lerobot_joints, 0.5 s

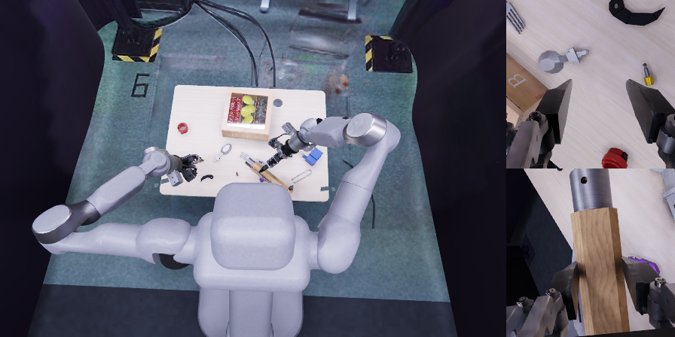R joints 44 67 -127 86 118 -20 -46, 364 -32 96, -36 62 -70, 60 -43 -68, 40. L joints 9 -6 48 -121 33 -19 38, 376 260 112, 32 -33 -89, -41 79 -45, 48. Camera -40 0 1374, 30 1 -95, 4 -100 0
{"right_j1.pos": 44.3, "right_j2.pos": 67.1, "right_j3.pos": -127.1, "right_j4.pos": 86.4, "right_j5.pos": 117.8, "right_j6.pos": -19.6, "right_j7.pos": -45.6, "right_grip.pos": 45, "left_j1.pos": 9.4, "left_j2.pos": -5.7, "left_j3.pos": 48.3, "left_j4.pos": -120.8, "left_j5.pos": 33.2, "left_j6.pos": -19.0, "left_j7.pos": 37.7, "left_grip.pos": 55}

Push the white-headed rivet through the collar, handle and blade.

{"right_j1.pos": 45.9, "right_j2.pos": 66.2, "right_j3.pos": -126.9, "right_j4.pos": 90.1, "right_j5.pos": 121.3, "right_j6.pos": -19.2, "right_j7.pos": -39.7, "right_grip.pos": 0, "left_j1.pos": 16.5, "left_j2.pos": -8.5, "left_j3.pos": 39.0, "left_j4.pos": -117.1, "left_j5.pos": 40.2, "left_j6.pos": -22.2, "left_j7.pos": 49.5, "left_grip.pos": 55}
